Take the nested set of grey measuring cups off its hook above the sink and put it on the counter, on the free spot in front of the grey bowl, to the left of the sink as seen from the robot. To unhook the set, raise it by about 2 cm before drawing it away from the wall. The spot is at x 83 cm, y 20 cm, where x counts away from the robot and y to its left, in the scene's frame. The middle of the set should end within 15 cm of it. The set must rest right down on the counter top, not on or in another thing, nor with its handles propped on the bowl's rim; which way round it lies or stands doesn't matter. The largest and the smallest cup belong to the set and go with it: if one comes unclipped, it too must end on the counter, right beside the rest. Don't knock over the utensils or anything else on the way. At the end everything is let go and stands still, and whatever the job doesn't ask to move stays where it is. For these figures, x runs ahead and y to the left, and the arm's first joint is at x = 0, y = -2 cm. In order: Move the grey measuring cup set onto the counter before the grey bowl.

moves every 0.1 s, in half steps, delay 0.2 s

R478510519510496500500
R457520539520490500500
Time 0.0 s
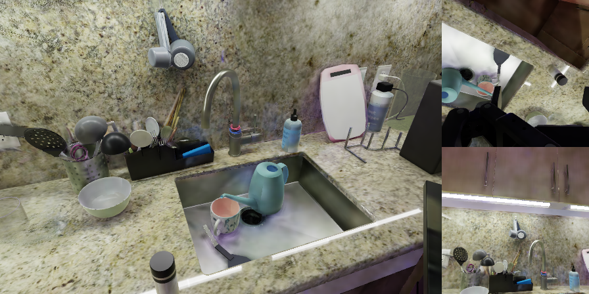C531 R573521346467594494439474425087e680478267

R440530554529486497500
R432538561531482495500
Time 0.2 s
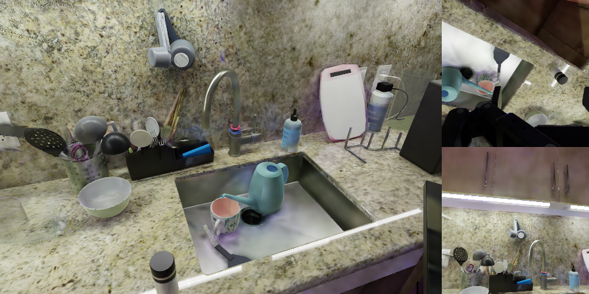C531 R572521348466594496440475424087e679477268

R428540564534482494500
R430540565534480494500
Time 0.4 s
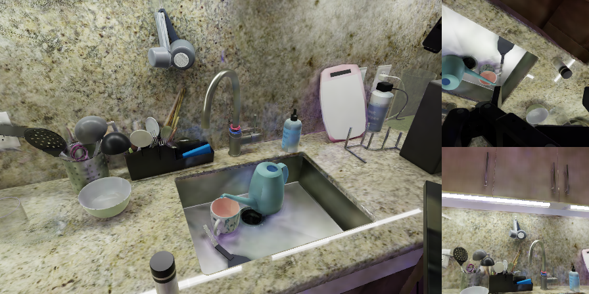C531 R568523352466594501442480421087e678475269

R430536565534480494500
R430534565536480494500
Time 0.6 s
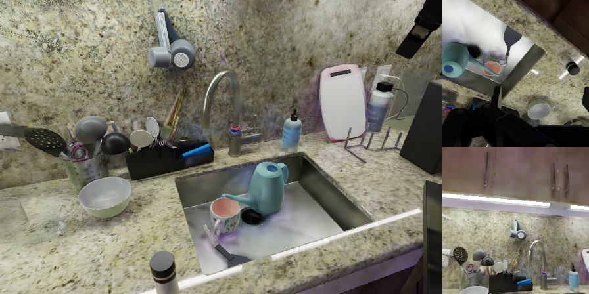C531 R562525356467594508445487418087e674472272

R430532565535480496500
R430532565535480496500
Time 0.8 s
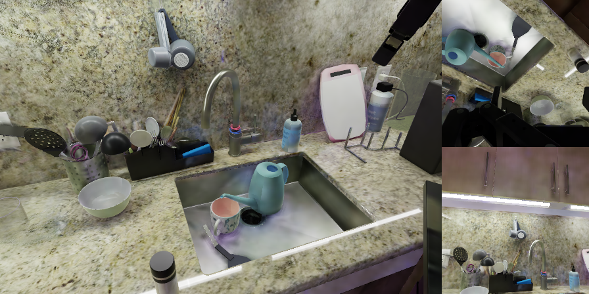C531 R557528361467593514448495415087e670470275

R430532565533480496500
R430530565534480494500
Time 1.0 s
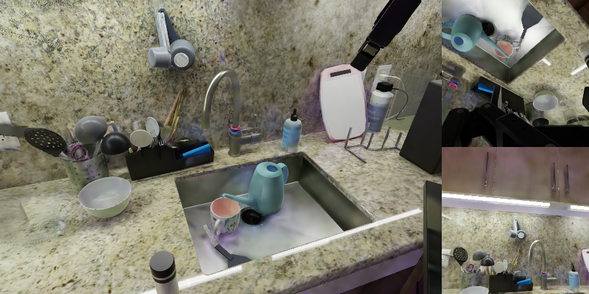C531 R551530366467592521452503412087e666467277

R430528565534480494500
R427526568534482494500
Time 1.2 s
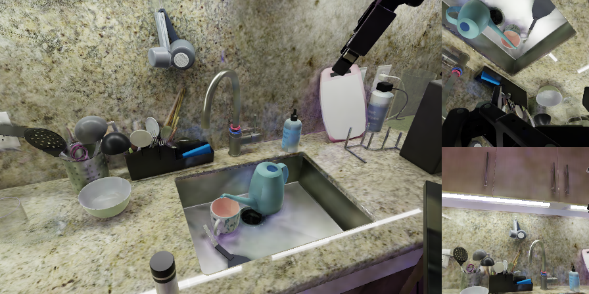C531 R546532371466590527455510411087e662465280

R428524573536482494500
R428520577536482494500
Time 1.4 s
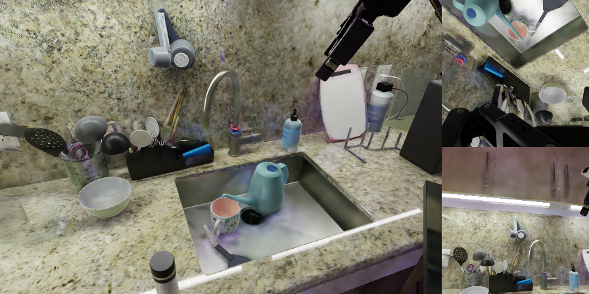C531 R541535375465588533460518410087e657463282

R425518578536482494500
R423518578533484496500
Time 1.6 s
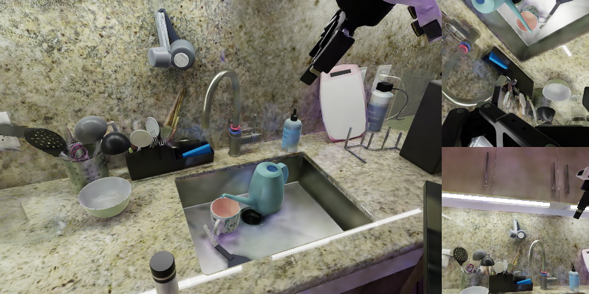C531 R535536379464585539464526410087e651461285

R443512557523490496500
R441512557523490498500
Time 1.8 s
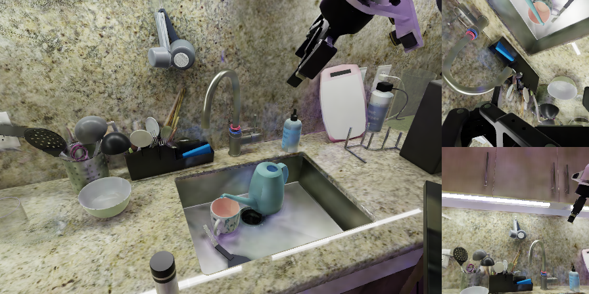C531 R530538384463581545469535412087e645460288

R436508562525490498500
R429508569531488499500
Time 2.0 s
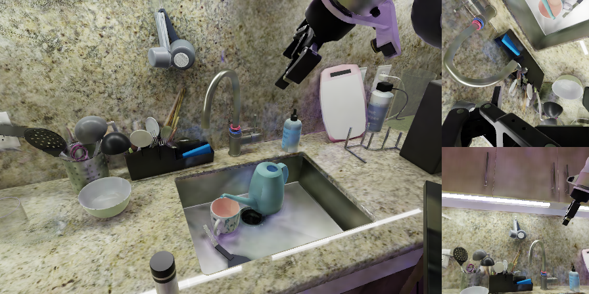C531 R526540388462579549472540413087e640459291

R444510555523492498500
R439512558520490500500
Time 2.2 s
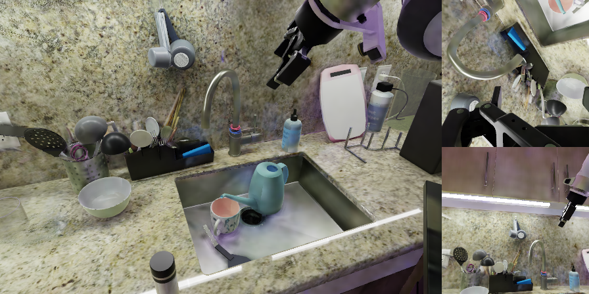C531 R522540392461575553475546415087e635459293

R432510561522488500500
R423508570529486499500
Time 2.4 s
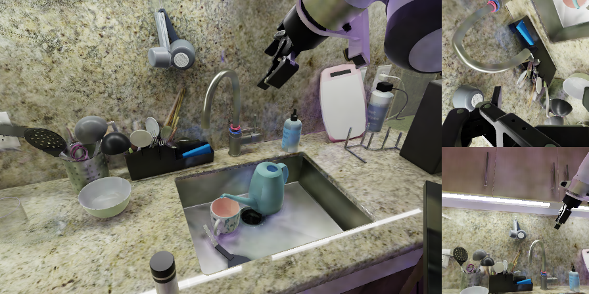C531 R518541396460572556478552418087e631459296

R439506556520490500500
R433508559520490501500
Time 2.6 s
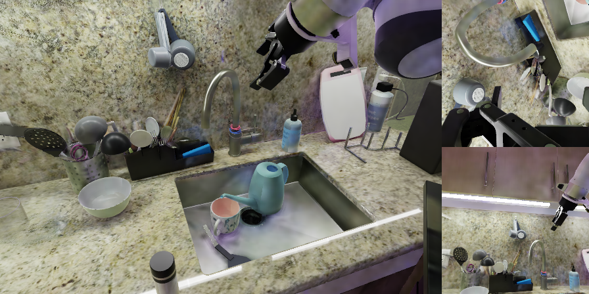C531 R514542399458569560481557420087e627460300

R428506564524488502500
R419504569528486503500
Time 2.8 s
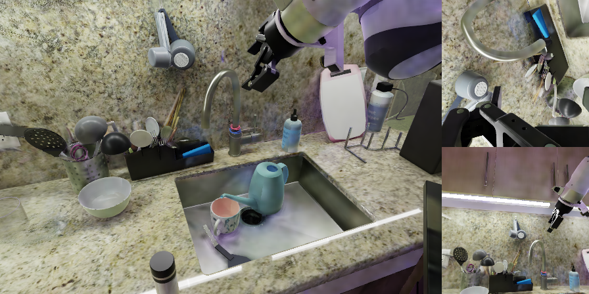C531 R510543403457565562484562423087e623461305

R433504557520490503500
R430506561520490501500
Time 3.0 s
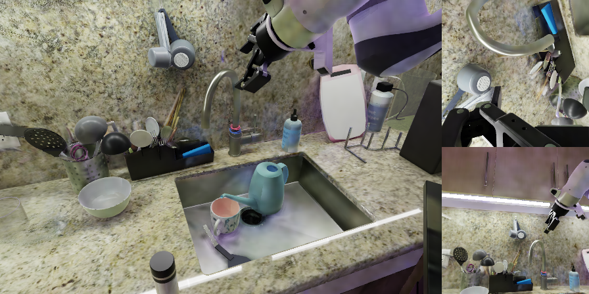C531 R506543407456561565486567427087e619462309

R426506564522488502500
R417504569528486501500
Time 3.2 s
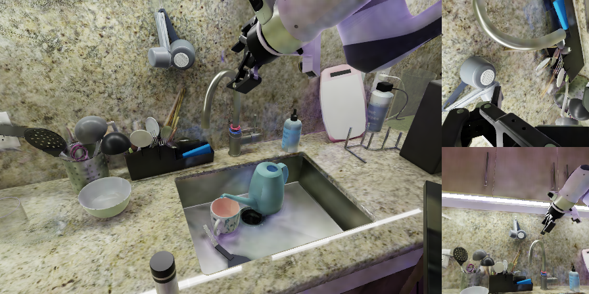C531 R502544411454558567488571431087e616464313

R431504555522490502500
R427504556522490502500
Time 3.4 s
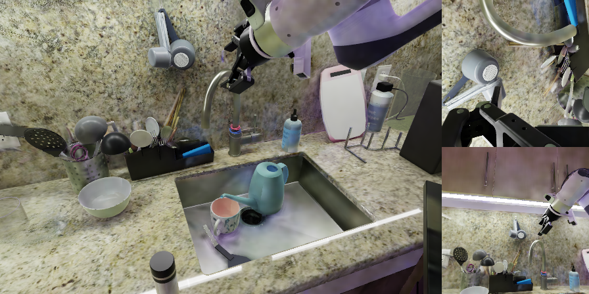C531 R498545415451554569491575435087e613466317

R423504559524490500500
R415502568528488501500
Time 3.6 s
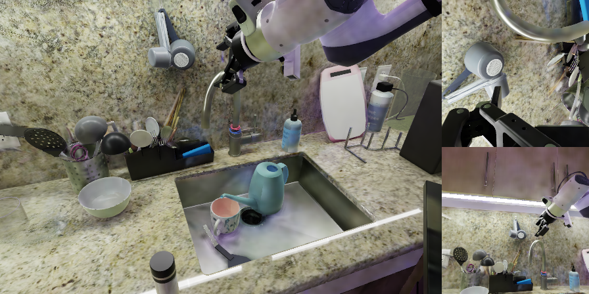C531 R493545419449550570493579439087e609469321

R429502555522492502500
R427504556524490502500
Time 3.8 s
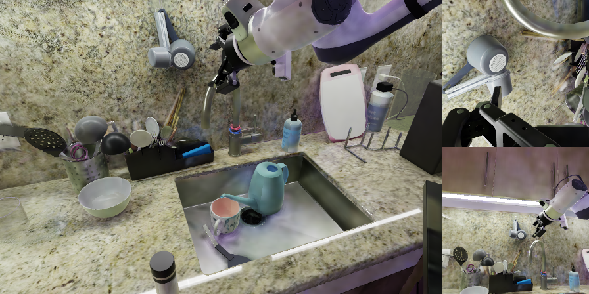C531 R489546423447546572496583444087e606471325

R423504559526488503500
R420502563528486503500
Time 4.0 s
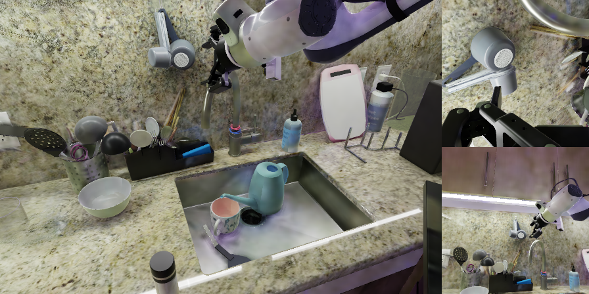C531 R484546427446542573497586449087e603474328

R431502555522490504500
R438504550518492503500
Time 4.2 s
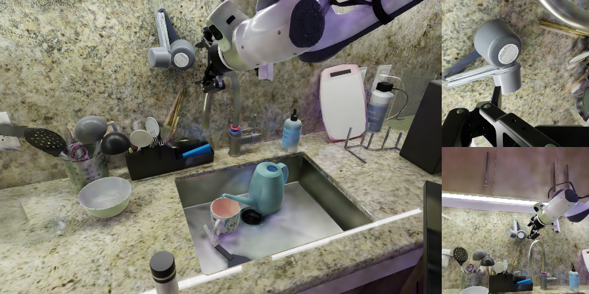C531 R480546430443537574499589455087e600478331

R447502546516492503500
R452498542514492502500
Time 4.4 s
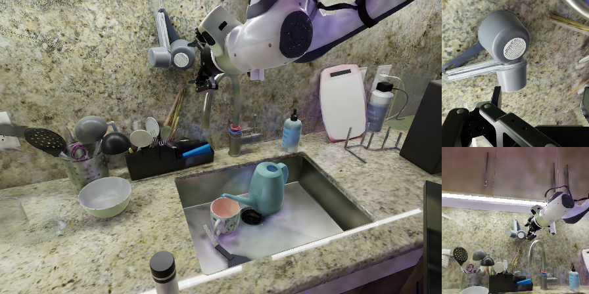C531 R475547434441533574500592460087e597481334

R459498537514494502500
R465498535512494502500
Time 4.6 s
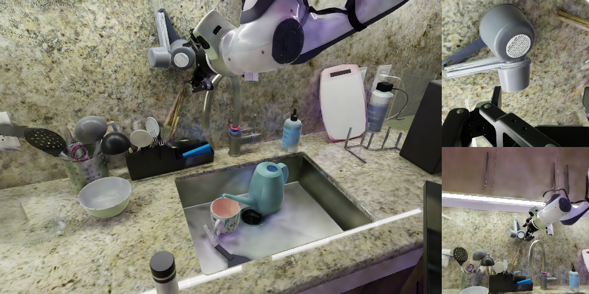C531 R472547436440530574501593463087e595485336

R471500527510496502500
R475500526508496503500
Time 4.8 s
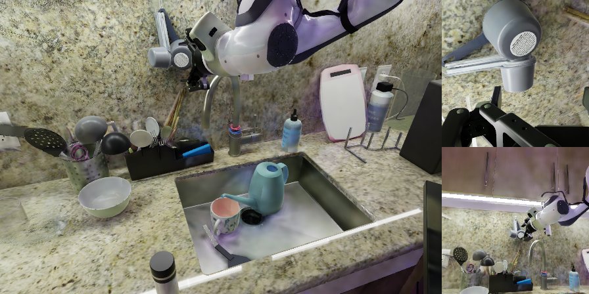C531 R469547438439528574502594466087e593487338

R478500522508496503500
R478500522508496503500
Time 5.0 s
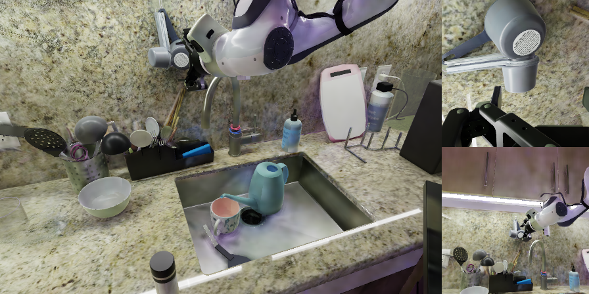C531 R467547440438526574503595469087e592489339

R480500521506498503500
R483500517
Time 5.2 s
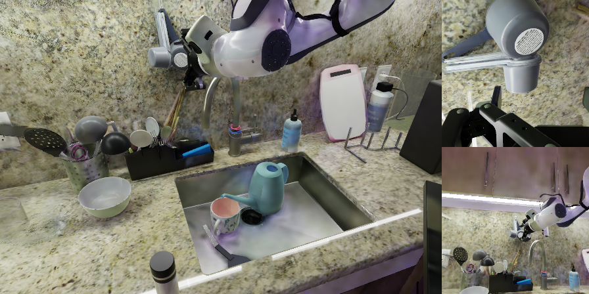C531 R466547441437525574503595470087e591491340

R488500512
R490500508
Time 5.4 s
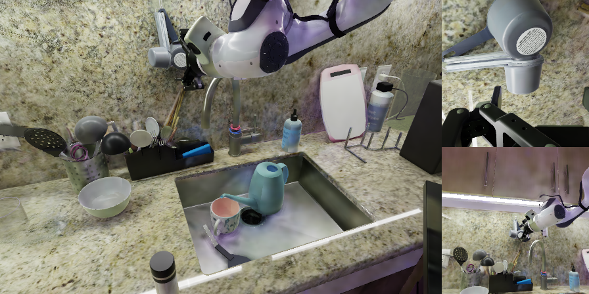C531 R465547442437524574503596471087e591492341

R493500505
R495500505
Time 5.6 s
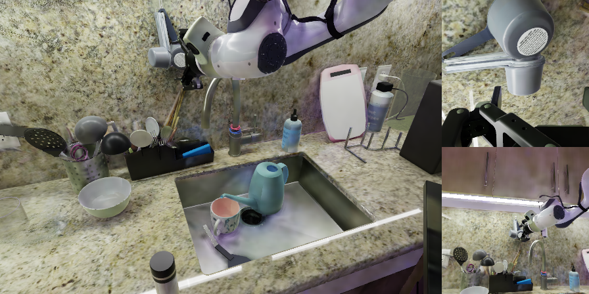C531 R464547443437524574502596471087e590493342

R495500503
R495500503
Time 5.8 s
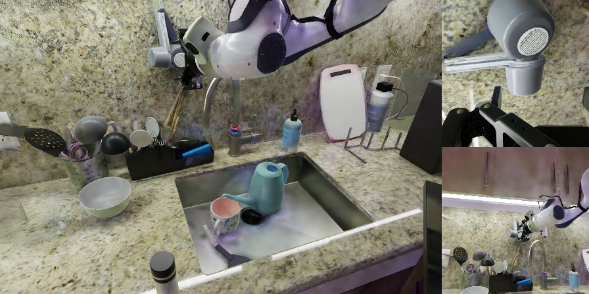C531 R464547443437523574502596471087e590493342

R495500503
R497500504
R497502504
R497502504
R497502504
R497500504
R497500504
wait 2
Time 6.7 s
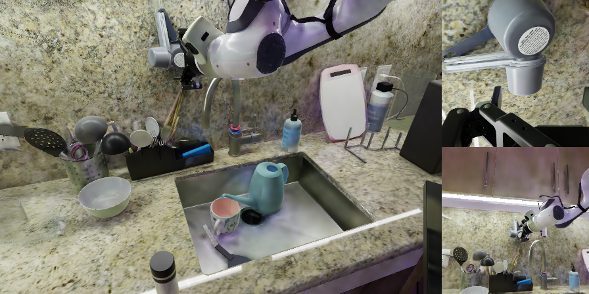C531 R464547443436523574502596472087e590493342

hold
hold
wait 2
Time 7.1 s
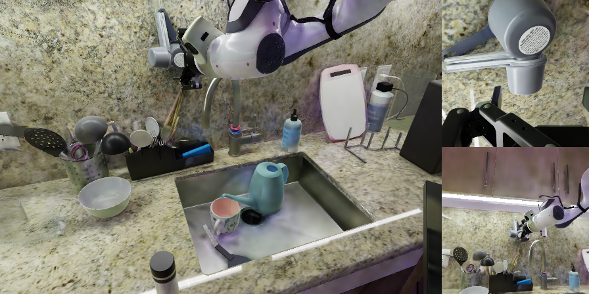C531 R464547443436523574502596472087e590494342

R481498517504500501500
R460494530506502503500
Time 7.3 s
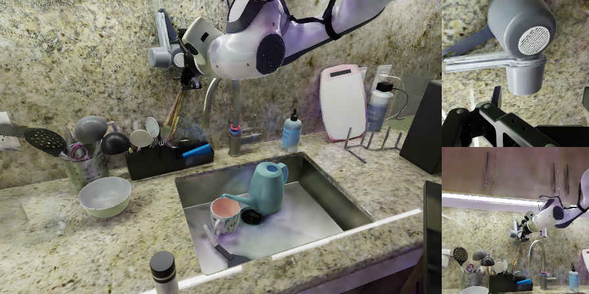C531 R464547443436523574502596472087e590494342

R444496541506502503500
R437502544
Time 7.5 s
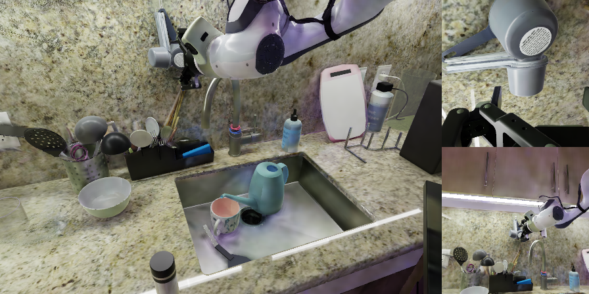C531 R463547444436522574502596473087e589495343

R445506533
R450510528
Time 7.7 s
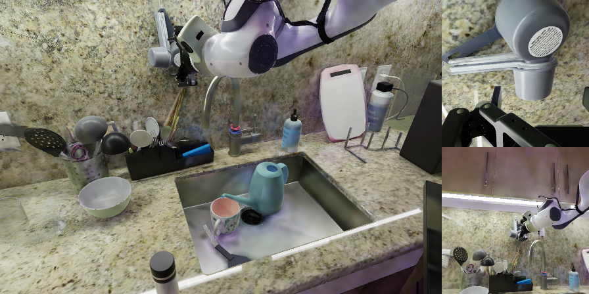C531 R460545448437520575500597475087e588499344

R457508523
R462504522
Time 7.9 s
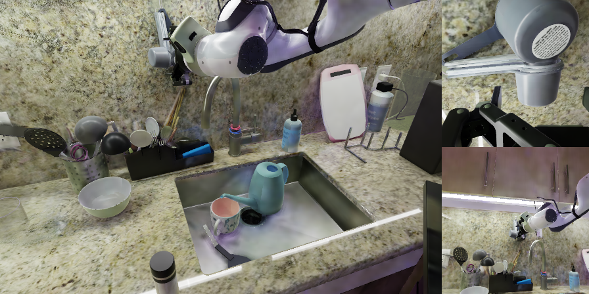C531 R457546451438519576499597475087e585505346

R469502513
R470502509
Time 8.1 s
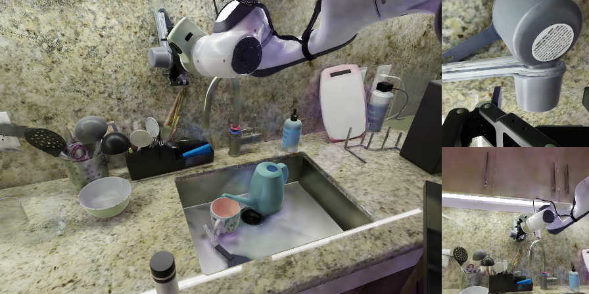C531 R455547453438520576499597474087e584510348

R473500505
R471500503
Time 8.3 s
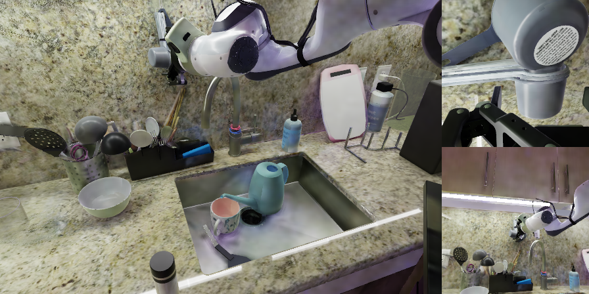C531 R454547455438520576499597474087e582514349

R474500499
R474500499
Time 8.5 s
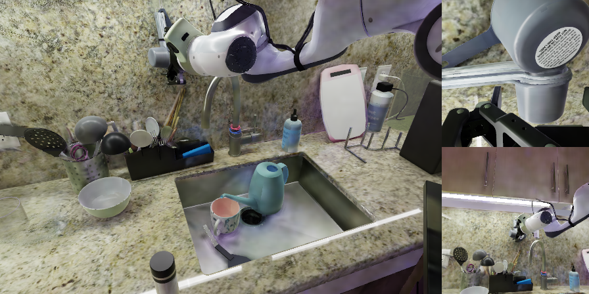C531 R453547456438520576499597474087e582517350

R474500497
R475498494
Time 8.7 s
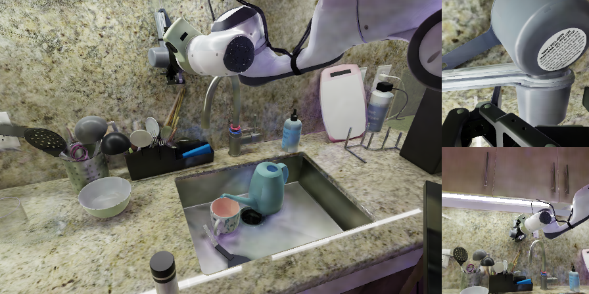C531 R452548458438520576500597474087e581520351

R477498490
R500500500500500500500
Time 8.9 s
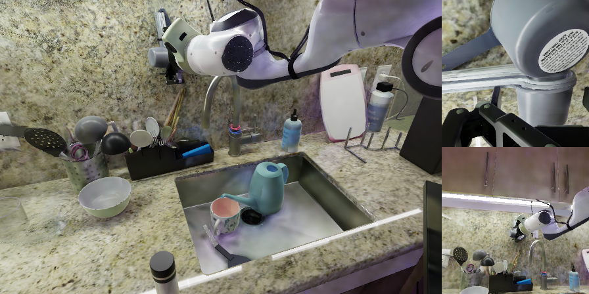C531 R452548458438520576500597475088e581522351

R500500500
hold
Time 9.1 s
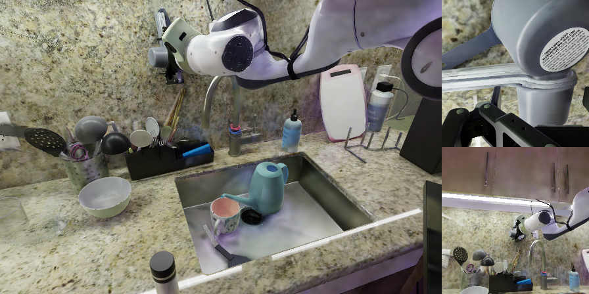C531 R451548458438520576500597475088e580523351

hold
R502502500500500500460
